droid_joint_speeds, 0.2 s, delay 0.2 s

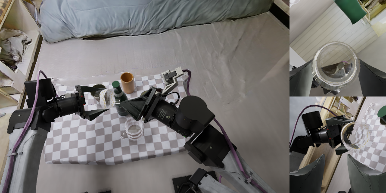R joints 34 60 68 -9 -12 55, 263 3 357, 70 71 -3, 39 -41 -82, 38. L joints 0 85 86 -51 57 -90, 329 89 286, 35 -84 -41, 77 0 64, 70. Camera 57 -17 755, 48 -8 -87, -16 -99 0

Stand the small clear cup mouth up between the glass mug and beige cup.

[-0.04, 0.14, -0.07, 0.26, -0.09, 0.07, 0.56, 0.02, 0.06, -0.03, 0.02, 0.01, 0.04, 0.66]
